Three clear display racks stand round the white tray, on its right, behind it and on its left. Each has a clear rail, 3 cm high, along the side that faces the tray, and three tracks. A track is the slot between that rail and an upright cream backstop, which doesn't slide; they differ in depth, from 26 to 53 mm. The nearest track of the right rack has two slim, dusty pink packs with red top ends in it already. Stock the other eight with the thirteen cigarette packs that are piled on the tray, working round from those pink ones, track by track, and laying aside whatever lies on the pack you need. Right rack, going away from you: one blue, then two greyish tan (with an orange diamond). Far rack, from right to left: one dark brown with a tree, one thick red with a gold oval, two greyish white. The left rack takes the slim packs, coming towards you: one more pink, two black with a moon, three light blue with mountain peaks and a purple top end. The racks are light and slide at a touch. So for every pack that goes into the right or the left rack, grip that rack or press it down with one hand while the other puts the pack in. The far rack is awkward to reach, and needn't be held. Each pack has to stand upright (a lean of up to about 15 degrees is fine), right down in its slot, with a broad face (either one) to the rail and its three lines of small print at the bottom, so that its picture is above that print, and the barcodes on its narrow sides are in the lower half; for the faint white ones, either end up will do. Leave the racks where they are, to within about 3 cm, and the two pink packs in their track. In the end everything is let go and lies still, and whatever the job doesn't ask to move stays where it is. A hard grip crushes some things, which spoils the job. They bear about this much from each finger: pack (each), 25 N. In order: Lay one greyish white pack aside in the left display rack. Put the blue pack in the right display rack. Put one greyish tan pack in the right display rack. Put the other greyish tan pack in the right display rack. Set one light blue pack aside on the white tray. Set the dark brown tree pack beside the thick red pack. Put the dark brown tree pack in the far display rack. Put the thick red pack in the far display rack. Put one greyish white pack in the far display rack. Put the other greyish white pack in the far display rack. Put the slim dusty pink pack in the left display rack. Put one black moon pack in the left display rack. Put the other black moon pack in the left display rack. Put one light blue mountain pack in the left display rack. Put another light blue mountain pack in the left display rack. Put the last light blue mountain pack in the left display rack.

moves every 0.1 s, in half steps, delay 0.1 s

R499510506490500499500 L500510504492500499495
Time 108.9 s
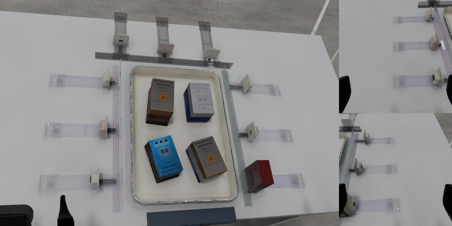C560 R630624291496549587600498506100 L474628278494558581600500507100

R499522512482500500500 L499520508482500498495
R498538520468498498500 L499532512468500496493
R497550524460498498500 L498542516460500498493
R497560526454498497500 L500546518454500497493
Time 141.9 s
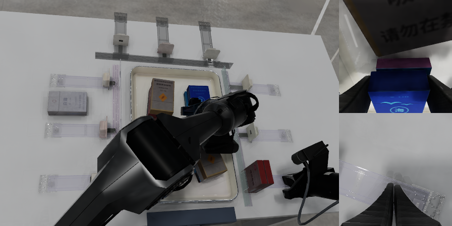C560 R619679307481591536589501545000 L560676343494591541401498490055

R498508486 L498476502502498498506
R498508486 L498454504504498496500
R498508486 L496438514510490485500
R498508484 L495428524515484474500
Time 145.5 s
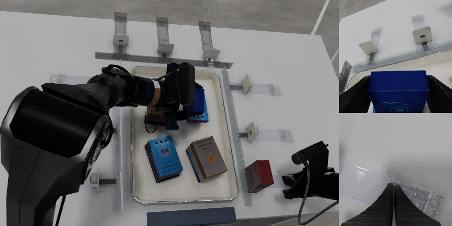C560 R619679307481591536589501545000 L555650340588543517504528404055

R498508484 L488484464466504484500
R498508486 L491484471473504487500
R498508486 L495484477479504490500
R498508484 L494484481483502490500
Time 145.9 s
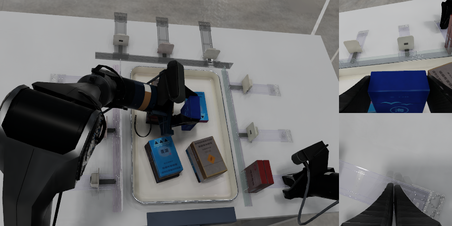C560 R619679307481591536589501545000 L552649334592539508504510401055

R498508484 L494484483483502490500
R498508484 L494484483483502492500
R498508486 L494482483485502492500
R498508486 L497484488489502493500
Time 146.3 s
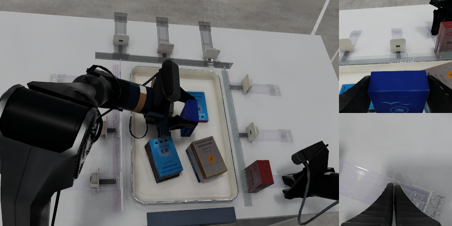C560 R619679307481591536589501545000 L551648332593537503503500400055

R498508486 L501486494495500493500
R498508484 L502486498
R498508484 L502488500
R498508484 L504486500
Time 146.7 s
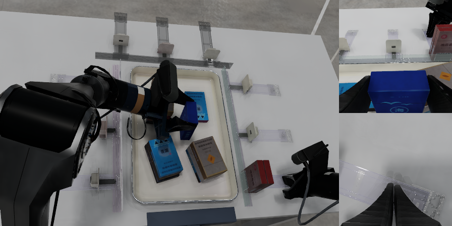C560 R619679307481591536589501545000 L550648331593536501503497400055

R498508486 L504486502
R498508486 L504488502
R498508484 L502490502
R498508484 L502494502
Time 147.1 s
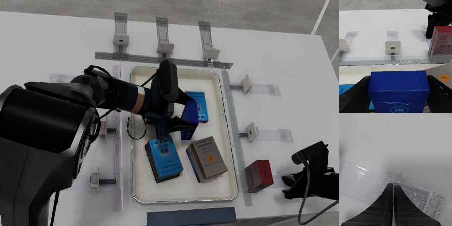C560 R619679307481591536589501545000 L550647330594535501502497400055

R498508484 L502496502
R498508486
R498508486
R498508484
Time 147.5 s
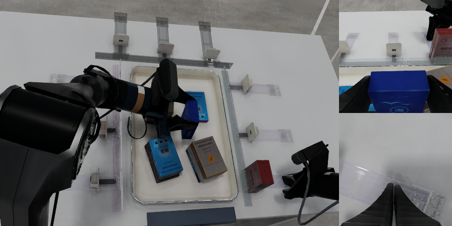C560 R619679307481591536589501545000 L550646331594534502503497400055

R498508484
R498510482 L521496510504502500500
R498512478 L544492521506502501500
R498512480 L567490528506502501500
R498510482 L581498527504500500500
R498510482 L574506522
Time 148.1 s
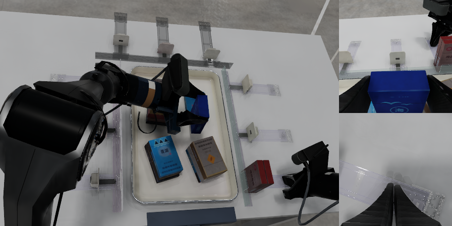C560 R619679308481591537589501546000 L557643333594533502502500400055

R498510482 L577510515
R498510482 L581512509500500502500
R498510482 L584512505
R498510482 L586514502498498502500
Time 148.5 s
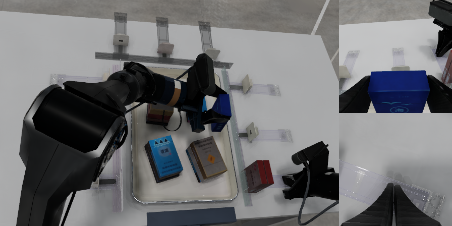C560 R619679308481591537589501546000 L570643335595532501501501400055

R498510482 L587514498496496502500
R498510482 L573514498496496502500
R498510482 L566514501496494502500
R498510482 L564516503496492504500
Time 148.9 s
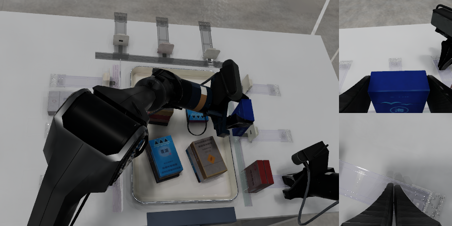C560 R619679308481591537589501546000 L583644334595532501501500400055

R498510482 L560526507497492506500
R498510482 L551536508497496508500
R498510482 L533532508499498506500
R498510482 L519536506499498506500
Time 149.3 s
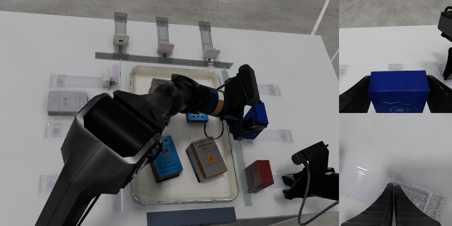C560 R619679308481591537589501546000 L591646334594534503504498400055

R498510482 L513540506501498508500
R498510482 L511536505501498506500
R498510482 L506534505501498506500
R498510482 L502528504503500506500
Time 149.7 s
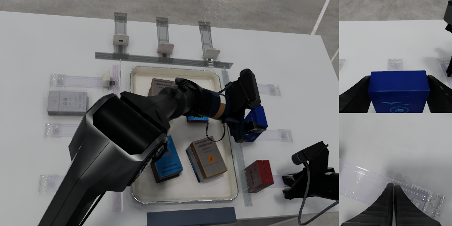C560 R619679308481591537589501546000 L593651334593536503505496400055

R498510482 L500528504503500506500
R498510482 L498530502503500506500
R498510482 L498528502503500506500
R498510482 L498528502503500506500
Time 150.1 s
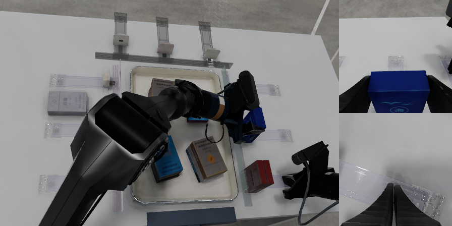C560 R619679308481591537589501546000 L593653334593537503505497400055

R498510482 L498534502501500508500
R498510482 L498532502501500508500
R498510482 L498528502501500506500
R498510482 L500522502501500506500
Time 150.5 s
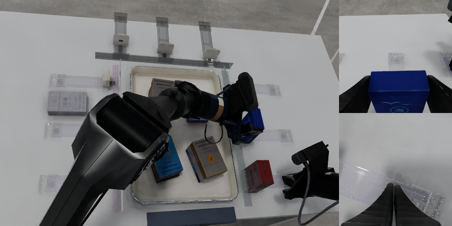C560 R619679308481591537589501546000 L593654335593538503505497400055

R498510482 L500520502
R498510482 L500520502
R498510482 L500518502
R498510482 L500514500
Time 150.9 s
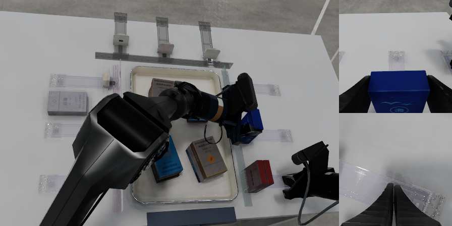C560 R619679308481591537589501546000 L593656335592539504505497400055

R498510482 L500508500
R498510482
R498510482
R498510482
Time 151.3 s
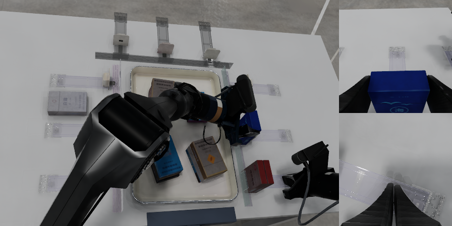C560 R619679308481591537589501546000 L592657335591540504505497400055

R498510482
R498510482
R498510482
R498510482 L500504500
R498510482 L500508500
R498510482 L500508500500500500529
R498510482 L500506500498498500529
R498510480 L500504500498498500517
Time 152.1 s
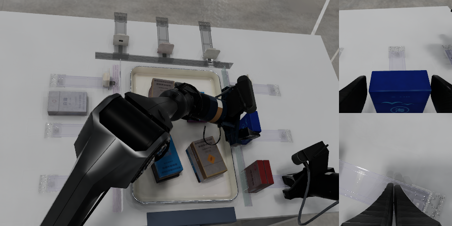C560 R619679308481591537589501546000 L592658335591540503504499400073

R498510482
R498510482
R498510482
R498510482
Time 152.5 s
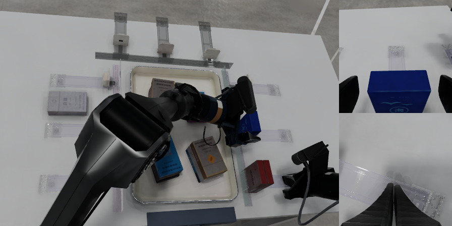C560 R619679308481591537589501546000 L593658335591540503504499400083

R498510482 L480488500
R498510482 L460472498
R498510482 L453448493514502500500
R498510482 L455422491528506497500
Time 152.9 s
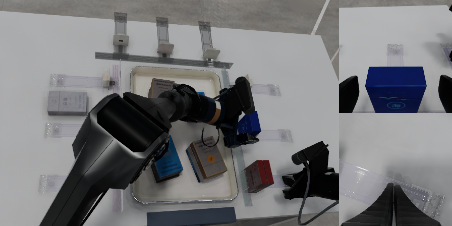C560 R619679308481591537589501546000 L590657334591541504505498400083

R498510482 L475418487541510497500
R498510482 L496426485546512499500
R498510482 L507438489548508501495
R498510482 L515444492550504504495
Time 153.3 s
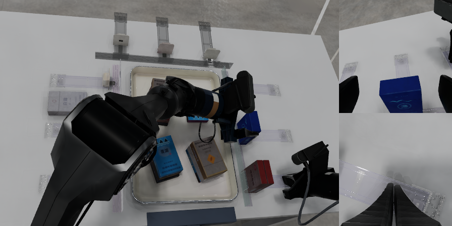C560 R619679308481591537589501546000 L587645333592539508501519402082

R498510482 L521450496550500506500
R498510482 L520452502549498508500
R498510482 L519458508547494511500
R498510482 L519458514547492513500
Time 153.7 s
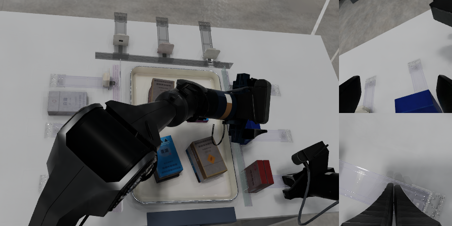C560 R619679308481591537589501546000 L591639332590539517498545411078

R498510482 L518460518545488515500
R498510482 L516458522544486517500
R498510482 L511464523542484521500
R498510482 L507468523539484527500
